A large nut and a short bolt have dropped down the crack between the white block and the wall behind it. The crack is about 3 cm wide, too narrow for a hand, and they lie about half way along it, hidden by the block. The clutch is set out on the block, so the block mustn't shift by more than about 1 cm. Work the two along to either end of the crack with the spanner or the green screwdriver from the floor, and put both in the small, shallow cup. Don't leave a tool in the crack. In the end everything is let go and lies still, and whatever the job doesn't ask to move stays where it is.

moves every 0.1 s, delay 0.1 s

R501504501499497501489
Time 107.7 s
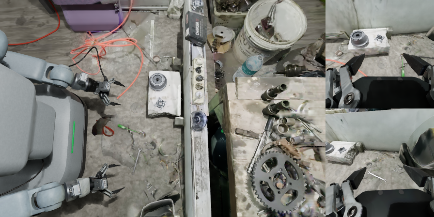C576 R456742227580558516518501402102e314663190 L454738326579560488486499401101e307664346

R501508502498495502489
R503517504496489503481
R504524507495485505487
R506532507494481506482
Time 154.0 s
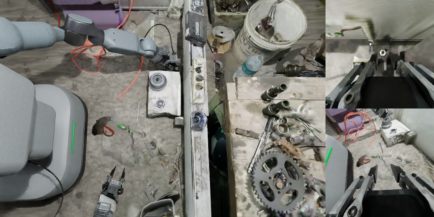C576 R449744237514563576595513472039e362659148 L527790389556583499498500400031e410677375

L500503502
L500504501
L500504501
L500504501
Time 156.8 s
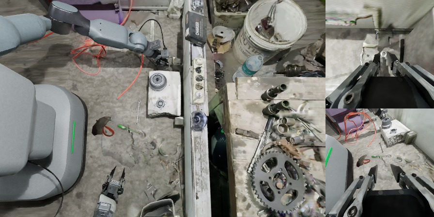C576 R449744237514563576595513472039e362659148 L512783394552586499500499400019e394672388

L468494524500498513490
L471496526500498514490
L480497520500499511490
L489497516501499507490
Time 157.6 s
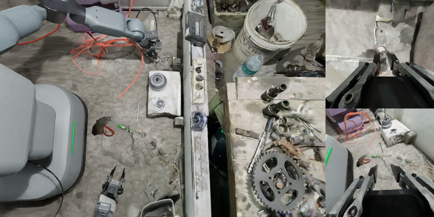C576 R449744237514563576595513472039e362659148 L495783405529596500503499400019e392664395

L504497501
L503498501
L503498501
L502498501
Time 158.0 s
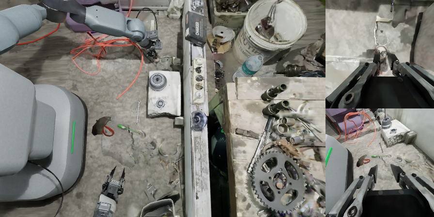C576 R449744237514563576595513472039e362659148 L495783405530596501503500400019e393664395

hold
hold
hold
hold
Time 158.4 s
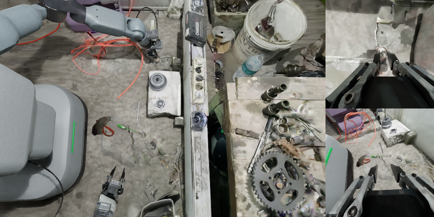C576 R449744237514563576595513472039e362659148 L496783406530595501503500400019e393664395

L499507500
L498514502
L497519501
L497520501
L498513501500500500514e509499498
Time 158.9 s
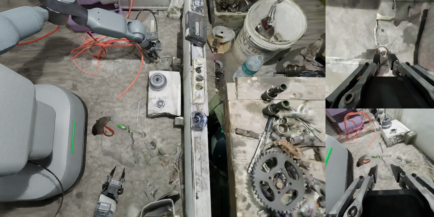C576 R449744237514563576595513472039e362659148 L495788406530595501503500400019e395665394

L498506501500500500506e507494502
L499501504
hold
hold
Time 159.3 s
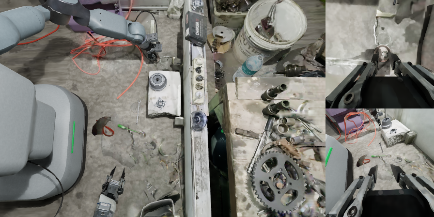C576 R449744237514563576595513472039e362659148 L495790406530595501503500400025e397665393

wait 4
L500494499
L500487499
L506479499500499499500
L511476497500499497500
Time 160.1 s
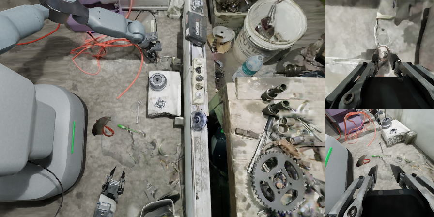C576 R449744237514563576595513472039e362659148 L495787407530595501503500400025e396663394

L527483491500497493500
L537492488501496490500e510504494
L545500483500495487500e516511487
L547504487501495487500
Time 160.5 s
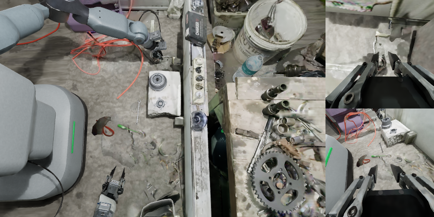C576 R449744237514563576595513472039e362659148 L507780403542591504508500400025e397664394

L541509490501495490500
L538510493501496492500
L529513500501497495500
L520517502
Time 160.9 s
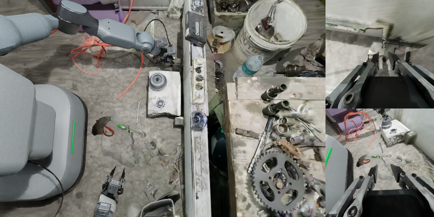C576 R449744237514563576595513472039e362659148 L524783398554584507514499401025e406670385

L511515505
L507509505
L503504506
L500502503
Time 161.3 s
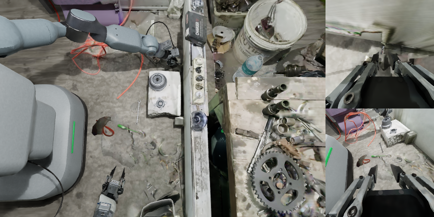C576 R449744237514563576595513472039e362659148 L529788399554584508515499401025e413673378

hold
hold
hold
L502502500
L505503500
